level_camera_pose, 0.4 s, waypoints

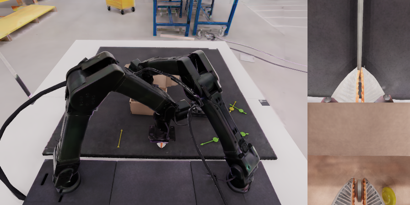R -23 588 643, 4 95 32, 99 0 -10, 10. L 33 612 381, 0 100 -1, 100 0 -2, 2. Camera 629, 0 69 72, 100 0 0
R494647411504595532599500490010 L508653345500600499600500498002

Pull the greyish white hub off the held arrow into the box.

R495647411505595530599499489000 L508653345499600499600501497000
